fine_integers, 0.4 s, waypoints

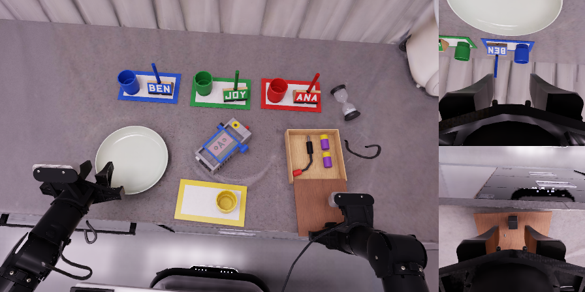R 209 -297 84, 20 1 -98, -3 100 0, 37. L 311 245 167, 83 -5 -56, 2 100 -6, 44. Camera 152 -26 762, 35 1 -94, 5 -100 1
20937,-29655,8416,-453,29448,102,3726,31123,24465,16694,-111,21635,-810,4364

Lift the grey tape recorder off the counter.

21812,-33668,13132,1676,26755,-824,3848,33863,15198,15241,2865,21154,-2300,5640
